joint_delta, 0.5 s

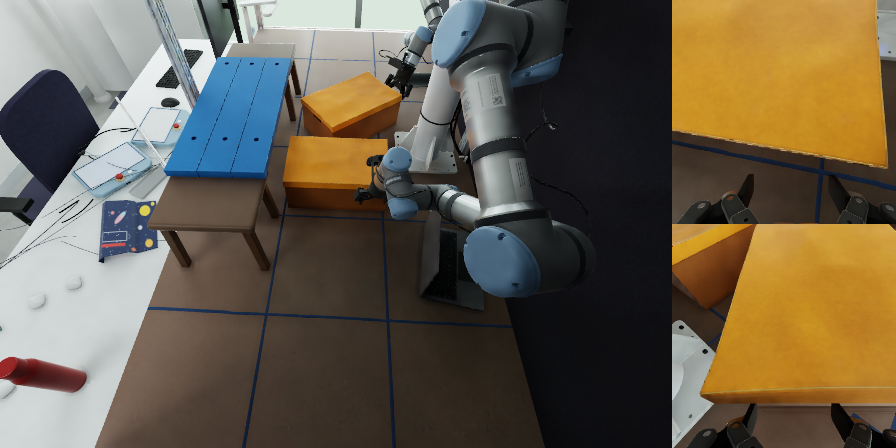R joints -16 -108 125 -42 52 56, 144 -257 96, 38 39 -84, 61 -79 -9, 87. L joints -22 -70 -121 -141 -101 3, 261 394 107, 12 -26 -96, -99 -14 -9, 88. Camera 378 1113 1013, 1 -56 -83, -100 -3 1

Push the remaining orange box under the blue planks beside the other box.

R540575498420519532499 L643561445516681327500
